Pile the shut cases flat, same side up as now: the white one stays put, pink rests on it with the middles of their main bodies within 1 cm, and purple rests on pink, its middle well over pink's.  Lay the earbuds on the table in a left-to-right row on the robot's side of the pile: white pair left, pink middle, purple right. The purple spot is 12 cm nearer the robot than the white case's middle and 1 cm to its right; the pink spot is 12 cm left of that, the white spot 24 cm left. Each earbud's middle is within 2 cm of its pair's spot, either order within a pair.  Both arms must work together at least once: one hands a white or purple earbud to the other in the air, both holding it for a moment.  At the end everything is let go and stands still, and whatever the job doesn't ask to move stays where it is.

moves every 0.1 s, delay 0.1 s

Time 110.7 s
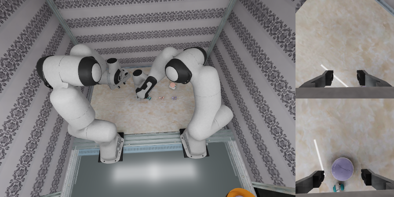C560 R475738399501600500519500598070e540603354 L435718411500600500574500568047e426583332

R501497498
R501497498
R501497498
R502497498
R502497498
R502497498
R502498498
R502498497
R502499497
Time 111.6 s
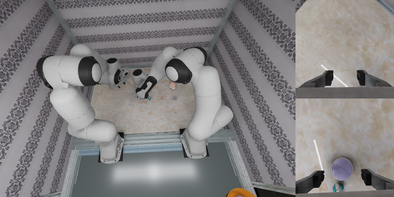C560 R475737400500600500519500598070e540602354 L435718411500600500574500568047e426583332

R501500498
hold
hold
hold
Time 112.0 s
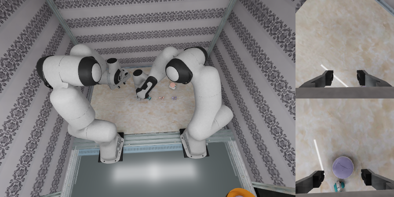C560 R476737399500600500519500598070e540602354 L435718411500600500574500568047e426583332

hold
R499506501
R499511501
R499514502
R498517502
R498516503
R498516503
R498516503
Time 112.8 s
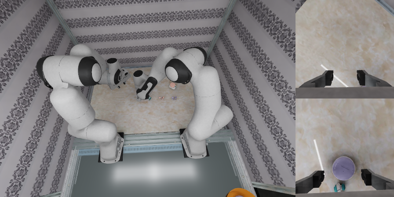C560 R476739398500600500519500598070e539603354 L435718411500600500574500568047e426583332

R498517503
R497516504
R497514504
R497513504
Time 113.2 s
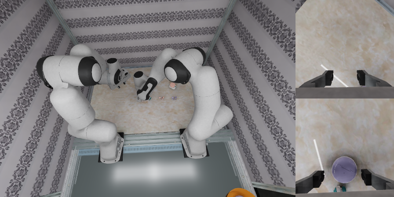C560 R477741398500600500519500598070e539604355 L435718411500600500574500568047e426583332

R497511504
R497510505
R497509505500500500495
R497509505500500500495
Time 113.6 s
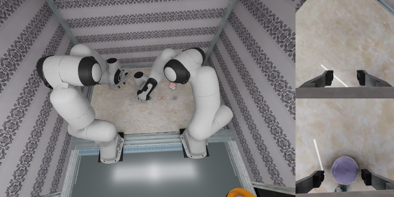C560 R477742398500600500519500598069e538604355 L435718411500600500574500568047e426583332

R497508505500500500494
R497508505500500500494
R496508505500500500494
R496506505500500500494
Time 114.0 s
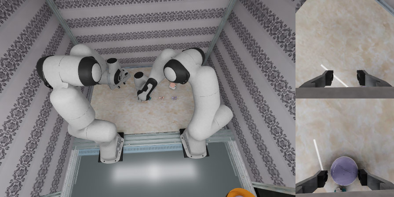C560 R477743398500600500519500598055e538605356 L435718411500600500574500568047e426583332

R497505503500500500494
R498503502500500500494
R499502501500500500494
R500501500500500500495
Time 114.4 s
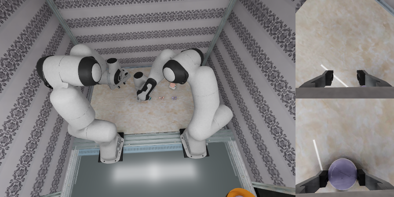C560 R476744399500600500519500598051e537606356 L435718411500600500574500568047e426583332

R501501499500500500495
R501501499500500500507
hold
hold
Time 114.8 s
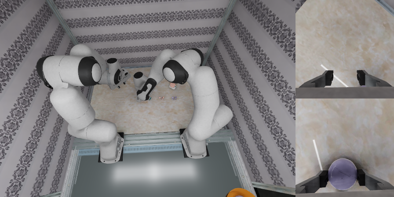C560 R476744399500600500519500598051e537606356 L435718411500600500574500568047e426583332

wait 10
R503495497
R505488494
R505476495
R505463495
R507452496
R510442496
R526449498498503499500
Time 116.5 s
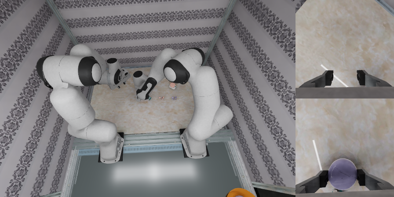C560 R475740400500600502519498598051e539604355 L435718411500600500574500568047e426583332

R540459500498505499500
R549471501497505500500
R554479501497505501500
R555483501497506501500
